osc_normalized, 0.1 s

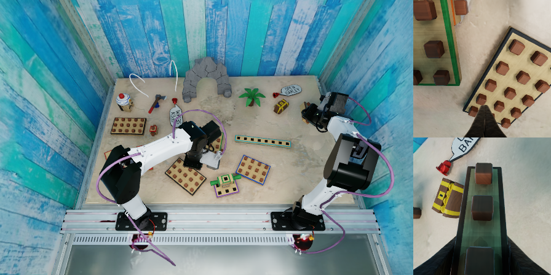R 440 -398 108, 68 12 -72, -34 -82 -46, 32. L 212 95 96, 7 7 -100, -98 21 -5, 0. Camera -152 25 943, 49 2 -87, 0 -100 -2

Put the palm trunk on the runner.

[-0.023, 0.019, 0.014, 0.076, 0.065, -0.055, 1.00, 0.000, 0.000, 0.000, 0.000, 0.000, 0.000, 1.00]
